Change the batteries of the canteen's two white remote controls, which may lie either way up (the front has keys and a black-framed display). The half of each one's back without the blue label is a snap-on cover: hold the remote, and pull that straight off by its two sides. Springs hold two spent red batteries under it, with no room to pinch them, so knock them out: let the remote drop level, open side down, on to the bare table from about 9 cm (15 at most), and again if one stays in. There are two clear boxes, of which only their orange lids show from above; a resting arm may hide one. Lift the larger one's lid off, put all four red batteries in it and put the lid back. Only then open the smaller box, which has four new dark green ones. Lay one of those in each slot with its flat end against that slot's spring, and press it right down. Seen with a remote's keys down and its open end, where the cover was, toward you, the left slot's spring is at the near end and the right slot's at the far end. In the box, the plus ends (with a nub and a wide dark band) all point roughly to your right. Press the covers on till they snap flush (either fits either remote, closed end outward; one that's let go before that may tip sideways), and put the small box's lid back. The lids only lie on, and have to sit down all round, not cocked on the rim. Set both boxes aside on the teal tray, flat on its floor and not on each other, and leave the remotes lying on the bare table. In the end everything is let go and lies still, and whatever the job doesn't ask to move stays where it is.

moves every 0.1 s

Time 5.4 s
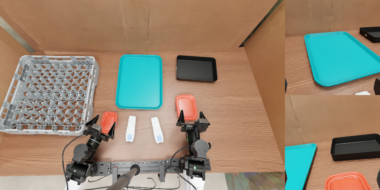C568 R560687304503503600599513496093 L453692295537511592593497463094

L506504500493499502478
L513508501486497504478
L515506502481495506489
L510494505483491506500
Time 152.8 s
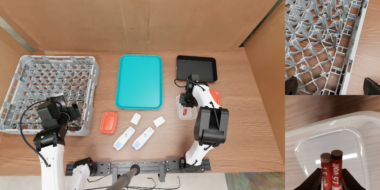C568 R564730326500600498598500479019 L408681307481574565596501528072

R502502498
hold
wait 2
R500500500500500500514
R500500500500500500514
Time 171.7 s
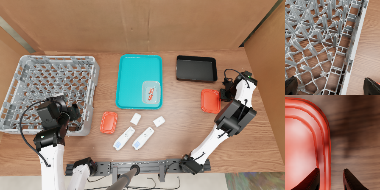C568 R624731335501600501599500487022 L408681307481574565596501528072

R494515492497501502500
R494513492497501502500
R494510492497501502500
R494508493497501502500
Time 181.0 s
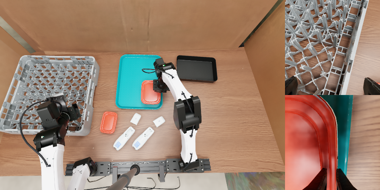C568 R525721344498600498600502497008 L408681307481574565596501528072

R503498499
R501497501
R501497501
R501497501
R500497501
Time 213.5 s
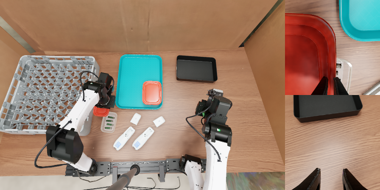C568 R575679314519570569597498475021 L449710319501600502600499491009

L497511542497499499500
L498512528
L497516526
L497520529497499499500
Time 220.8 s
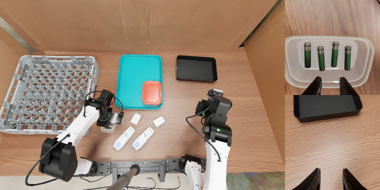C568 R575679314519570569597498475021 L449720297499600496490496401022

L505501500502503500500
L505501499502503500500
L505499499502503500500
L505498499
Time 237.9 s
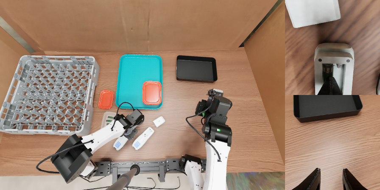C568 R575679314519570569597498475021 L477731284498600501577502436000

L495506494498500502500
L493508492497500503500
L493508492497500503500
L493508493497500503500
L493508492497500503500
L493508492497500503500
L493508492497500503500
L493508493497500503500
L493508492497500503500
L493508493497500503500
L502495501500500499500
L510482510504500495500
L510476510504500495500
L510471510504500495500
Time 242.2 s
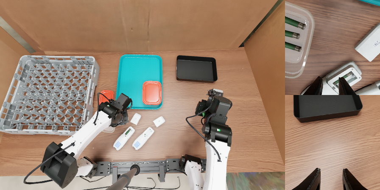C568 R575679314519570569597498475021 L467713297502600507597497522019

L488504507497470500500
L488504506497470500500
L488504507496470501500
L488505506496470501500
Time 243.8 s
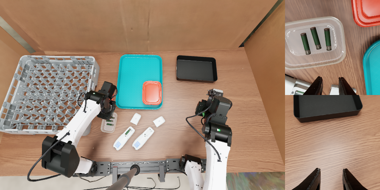C568 R575679314519570569597498475021 L452711307501600503527497596019

L497522497496491501500
L497525494495494502500
L497527492494496502500
L496528491493497503500
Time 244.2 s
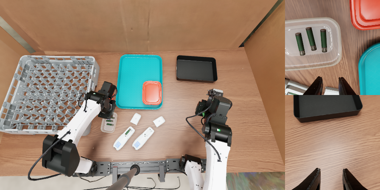C568 R575679314519570569597498475021 L452713308502600504522496597019

L496528491494497502500
L496528491494497502500
L495525490494497503500
L496522490494498503500
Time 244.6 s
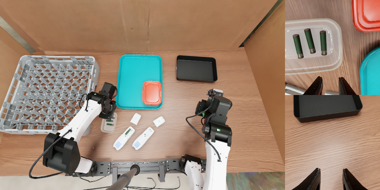C568 R575679314519570569597498475021 L452716308502600504521496598019

L496520490494498503500
L496519491494498503500
L496519491494498503500
L496518491494498503500
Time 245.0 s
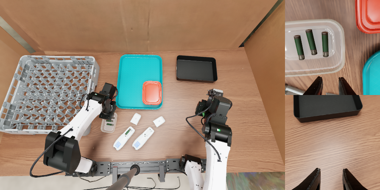C568 R575679314519570569597498475021 L452717308501600503521497598019

L496514492496498502500
L498507496
L498503499
hold
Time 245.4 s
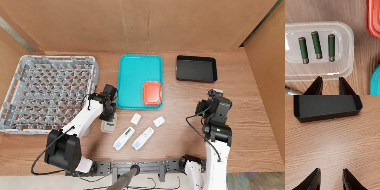C568 R575679314519570569597498475021 L452720306500600499519501598019

hold
L499512500
L499521500
L498521498
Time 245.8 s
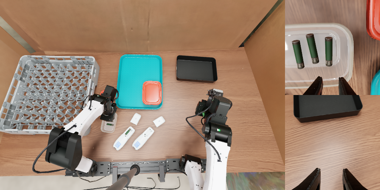C568 R575679314519570569597498475021 L452725306501600500519500598019

L498519497
L498515500
L498514499499499501500
L498512499
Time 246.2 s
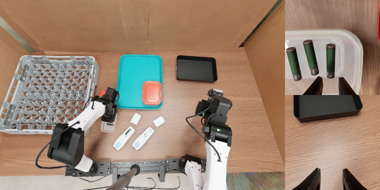C568 R575679314519570569597498475021 L452730306500600499519501598019

L498510500
L498509500
L498509499
L498509499
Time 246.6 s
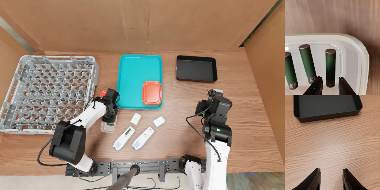C568 R575679314519570569597498475021 L452733306500600499518501598019

L498508500
L498505500
L498502500
hold
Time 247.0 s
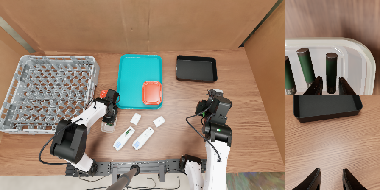C568 R575679314519570569597498475021 L452735305500600498518502598019

hold
hold
L499500501500500501480
L499500500500500501480
L499500500500500500491
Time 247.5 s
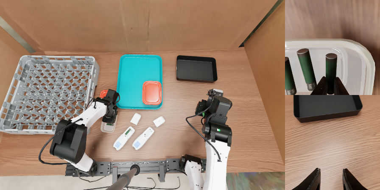C568 R575679314519570569597498475021 L451735305500600498518502598010

L499500500500500500492
L500500500500500500492
L502492507503500499492
L504484514506500498492
L504478513506500498492
L504472513506500498492
L507460511505504498492
L509450508505508498492
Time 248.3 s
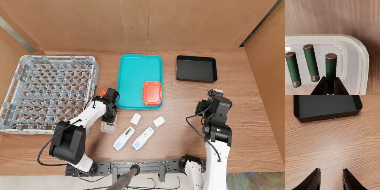C568 R575679314519570569597498475021 L451732305499600497518503598009

L512453507505514496492
L514461505504520495492
L516472499502525495492
L519478496500528495492
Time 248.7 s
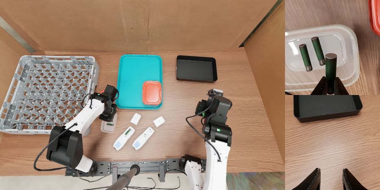C568 R575679314519570569597498475021 L451723304498600494533506594009

L522480494500530494492
L523480494500531493492
L523482493499531492492
L523482493499532492492
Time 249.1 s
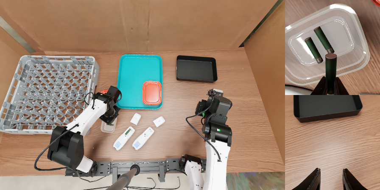C568 R575679314519570569597498475021 L454722300498599489557510581009

L523482492499532492492
L523483492498532492492
L523484491498531492492
L523485492498531492492
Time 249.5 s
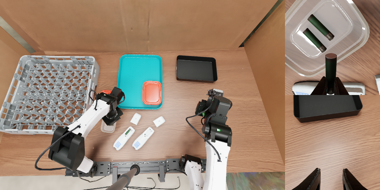C568 R575679314519570569597498475021 L457720297497599485578512561009

L522486490497531493492
L522486490496531493492
L522488490496531493492
L522489490496531493492
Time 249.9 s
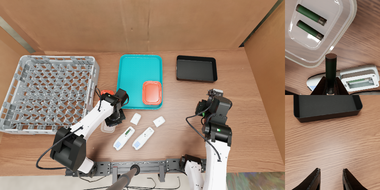C568 R575679314519570569597498475021 L461718293494598480592513536009

L521490489495531493492
L521490489495530493492
L521490489495530493492
L521490488495530494492
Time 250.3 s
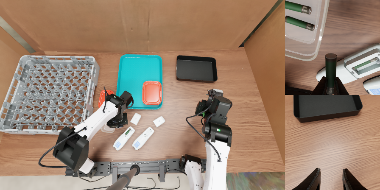C568 R575679314519570569597498475021 L464717289490597476599513509009

L521490488494530494492
L520491488494530494492
L520491489494530493492
L519491488495530494492
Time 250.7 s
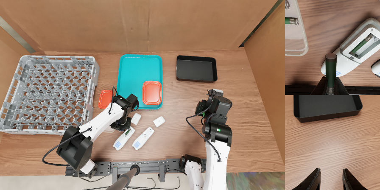C568 R575679314519570569597498475021 L467716284485595473597510480009

L519490488495530494492
L519490488495530494492
L517492489495529495492
L516494490495528495492
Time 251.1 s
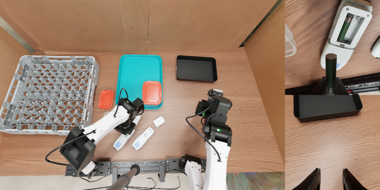C568 R575679314519570569597498475021 L471715281480594472590506457009

L514500492496524496492
L513505494497520496492
L511504496498514496492
L509505498499510497492
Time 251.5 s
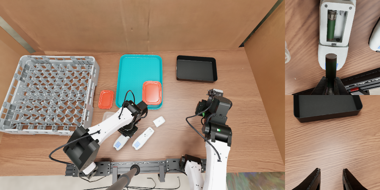C568 R575679314519570569597498475021 L473717279477593472580502440009

L506506497499507498492
L505508496499505498492
L504509495498504499492
L504509495498504499492
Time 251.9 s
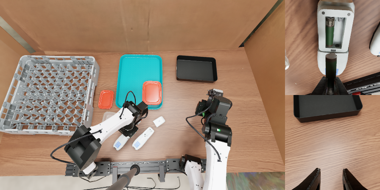C568 R575679314519570569597498475021 L473719279477593473579502438009

L504509495498504499492
L504506495499504499492
L504503495499504499492
L505501495499504499492
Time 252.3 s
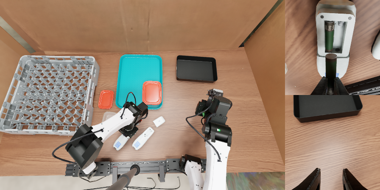C568 R575679314519570569597498475021 L473721279476593472578502438009

L505500495499503499492
L505500495499503498492
L505500496499503498492
L504500496499503498492
L503499497
